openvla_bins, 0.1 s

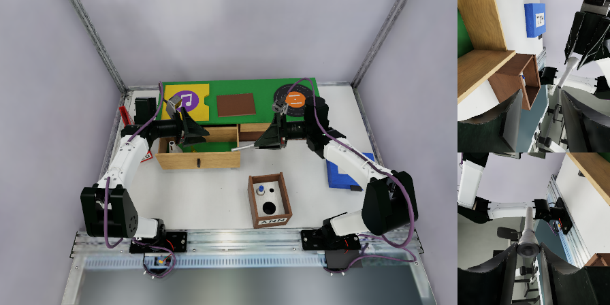R 94 -30 810, -99 6 13, 14 28 95, 27. L -84 -57 846, 91 -11 40, 32 -41 -85, 45. Camera 956, -2 -50 -87

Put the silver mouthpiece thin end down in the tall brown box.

132 135 130 135 132 114 0 120 126 131 129 116 137 126
